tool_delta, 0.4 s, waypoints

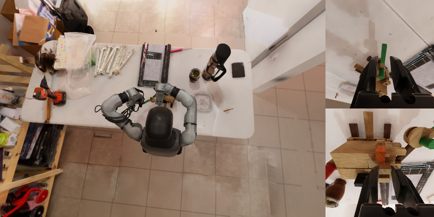R -14 914 307, 4 99 11, -98 2 19, 20. L -151 923 252, 10 99 6, -52 0 86, 21. Camera 1044, -1 98 21, 100 1 0

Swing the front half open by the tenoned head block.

R540487497495500455486 L500500500500500500501
